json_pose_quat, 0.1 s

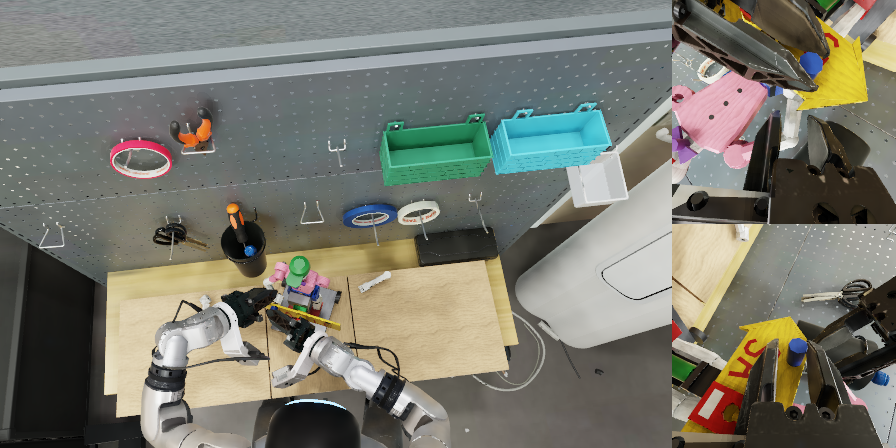R 268 125 216, 51 81 -31, 1 35 94, 22. L 308 137 243, 60 -56 -57, 20 79 -57, 24. Camera 75 -10 1257, 36 2 -93, 8 -100 1
{"right": {"position": [0.268, 0.125, 0.216], "rotation": [0.212, 0.155, 0.794, 0.549], "gripper": 0.022}, "left": {"position": [0.308, 0.137, 0.243], "rotation": [0.336, -0.008, 0.886, -0.321], "gripper": 0.024}}

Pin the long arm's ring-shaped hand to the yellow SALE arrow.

{"right": {"position": [0.261, 0.118, 0.221], "rotation": [0.211, 0.155, 0.792, 0.552], "gripper": 0.029}, "left": {"position": [0.304, 0.144, 0.251], "rotation": [0.342, -0.015, 0.883, -0.321], "gripper": 0.025}}
